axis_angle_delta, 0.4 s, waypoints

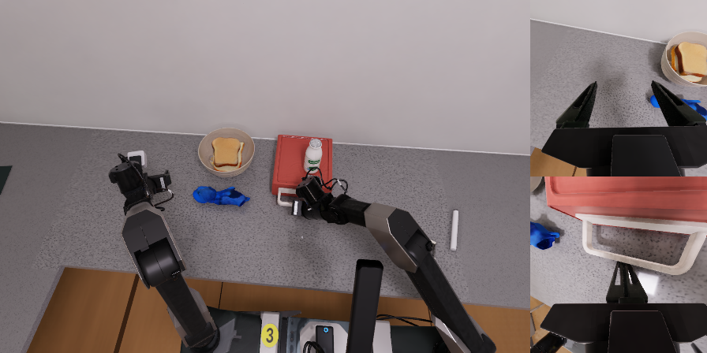R 382 82 36, 41 35 -84, 13 -93 -33, 0. L 384 531 183, 79 22 -57, 26 -97 -1, 94. Camera -102 147 1002, 53 5 -85, 8 -100 -1

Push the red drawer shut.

right position: 0.2 0.0 0.0; rotation: -0.05 -0.15 -0.99 0.1
left position: 0.0 0.0 0.0; rotation: -0.68 0.62 0.39 0.2; gripper: 9.5
